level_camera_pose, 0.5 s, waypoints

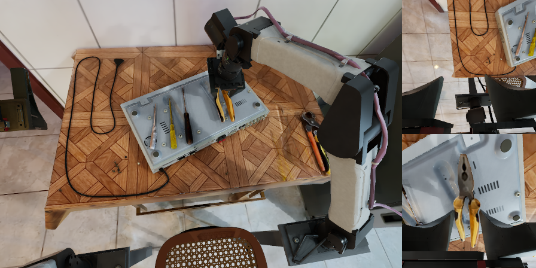R 101 514 408, -5 94 34, 99 0 14, 51. L -329 359 190, -6 87 48, 99 -1 14, 86. Camera 589, 6 89 45, 100 -7 0
R525629352495594534599500514051 L418590297494587548599499514086

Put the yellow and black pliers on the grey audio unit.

R524632352497594533599499514010 L418590298494587548599499514087
